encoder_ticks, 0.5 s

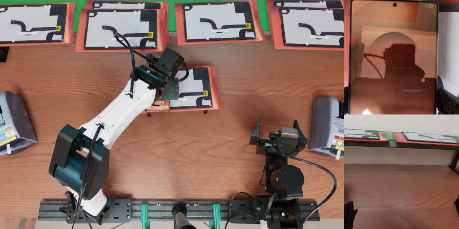R joints 4 3 2 -2 12 -8, 243 -272 208, 99 -15 -5, -14 -98 16, 96. L joints -32 105 83 -50 -12 -32, 375 76 138, 37 3 -93, 6 -100 -1, 77. Camera 24 29 910, 33 0 -94, 1 -100 0
2097,2085,2069,2029,2185,1958,96,1688,3243,2993,1484,1911,1683,77

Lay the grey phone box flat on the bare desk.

2238,2858,2185,2672,2251,2293,83,1998,2981,2706,1571,2027,1993,62
